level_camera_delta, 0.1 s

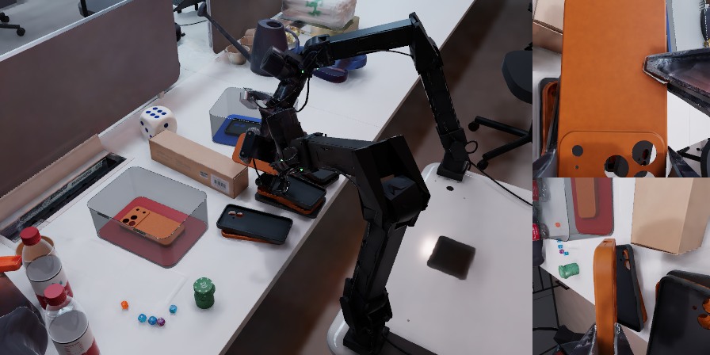R -5 692 986, -46 68 -56, 34 73 60, 11. L 35 709 926, -14 64 75, 33 -69 65, 75. Camera 853, 0 63 77, 100 0 0

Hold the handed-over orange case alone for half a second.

R500501501501500499489 L502497501501501499514
